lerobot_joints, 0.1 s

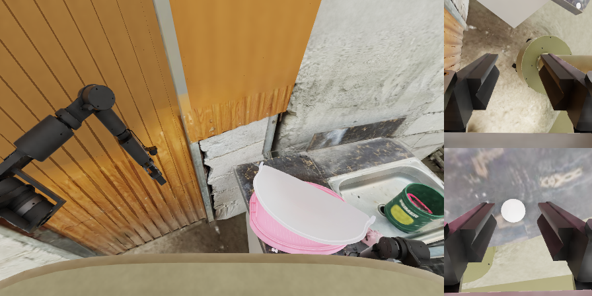R joints -101 64 91 -77 27 68 1, 313 -477 30, 0 -1 -100, -14 -99 0, 41. L joints -137 -81 131 -68 -57 95 18, 550 231 377, -14 -37 -92, -80 -50 32, 41. Torso joints 433. Base. Camera 117 2 1018, 67 0 -74, 0 -100 0
{"right_j1.pos": -101.2, "right_j2.pos": 64.3, "right_j3.pos": 91.3, "right_j4.pos": -77.5, "right_j5.pos": 27.3, "right_j6.pos": 68.0, "right_j7.pos": 1.4, "right_grip.pos": 53, "left_j1.pos": -137.1, "left_j2.pos": -81.3, "left_j3.pos": 131.0, "left_j4.pos": -68.0, "left_j5.pos": -57.3, "left_j6.pos": 95.3, "left_j7.pos": 18.5, "left_grip.pos": 53, "t1.pos": 433.0, "forward.pos": 0.0, "left.pos": 0.0, "turn_left.pos": 0.0}

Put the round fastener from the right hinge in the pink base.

{"right_j1.pos": -101.2, "right_j2.pos": 64.5, "right_j3.pos": 91.2, "right_j4.pos": -76.8, "right_j5.pos": 27.2, "right_j6.pos": 67.3, "right_j7.pos": 1.2, "right_grip.pos": 47, "left_j1.pos": -137.1, "left_j2.pos": -81.3, "left_j3.pos": 131.0, "left_j4.pos": -68.0, "left_j5.pos": -57.3, "left_j6.pos": 95.3, "left_j7.pos": 18.5, "left_grip.pos": 56, "t1.pos": 433.0, "forward.pos": 0.2, "left.pos": -0.2, "turn_left.pos": 0.0}
